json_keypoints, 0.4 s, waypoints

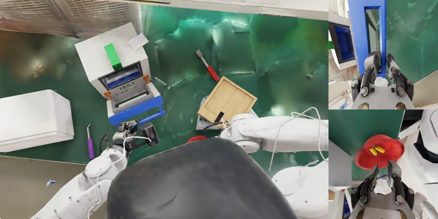R 149 -160 94, -10 39 -92, -87 41 27, 25. L 334 54 171, 57 -43 -70, -79 -6 -61, 16. Camera 179 -8 1038, 19 -7 -98, -34 -94 0
{"right": {"points": [161.0, -206.5, 204.1, 168.9, -169.3, 88.1, 129.3, -150.6, 100.2]}, "left": {"points": [266.5, 106.5, 255.3, 320.0, 53.4, 160.3, 348.6, 55.4, 182.1]}}

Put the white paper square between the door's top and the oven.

{"right": {"points": [232.8, -271.1, 281.3, 269.7, -211.6, 181.8, 229.9, -204.5, 179.6]}, "left": {"points": [266.5, 106.6, 255.4, 326.6, 53.9, 165.3, 342.5, 55.0, 177.4]}}
